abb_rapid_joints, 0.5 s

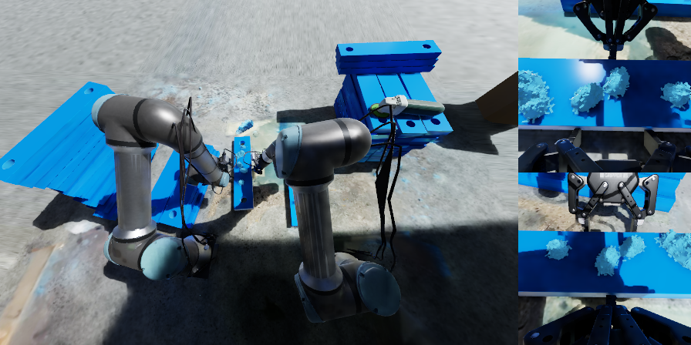R joints 106 -36 105 -163 -60 97, 498 124 22, -9 50 -86, 98 18 0, 0. L joints 83 -37 127 -189 -119 -109, 477 256 9, 8 -49 -87, -99 -17 0, 88. Camera 73 -3 940, 41 9 -91, 11 -99 -5
T_ROB_R: MoveAbsJ [106.5,-35.8,104.8,-162.8,-59.5,97.4], vmax, fine, tool0;
T_ROB_R: g_MoveTo 0.0;
T_ROB_L: MoveAbsJ [83.4,-36.9,126.6,-189.1,-118.7,-108.7], vmax, fine, tool0;
T_ROB_L: g_MoveTo 87.6;

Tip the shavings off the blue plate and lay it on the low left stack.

T_ROB_R: MoveAbsJ [106.5,-35.5,103.6,-161.7,-59.7,97.4], vmax, fine, tool0;
T_ROB_R: g_MoveTo 0.2;
T_ROB_L: MoveAbsJ [83.8,-37.1,125.8,-188.0,-118.7,-108.3], vmax, fine, tool0;
